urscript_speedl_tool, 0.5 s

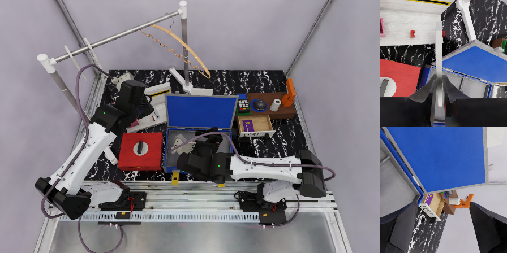R 79 720 374, -3 29 96, 31 -91 29, 76. L -160 657 472, 7 61 79, 88 -41 23, 7. Camera 947, 0 86 50, 100 0 0

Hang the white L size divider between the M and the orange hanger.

speedl(in_tool([-0.001, 0.001, 0.000, 0.00, 0.00, 0.00]), a=5) # right
rq_move(27) # right
speedl(in_tool([0.080, 0.052, 0.008, -0.09, 0.58, 0.38]), a=5) # left
rq_move(255) # left
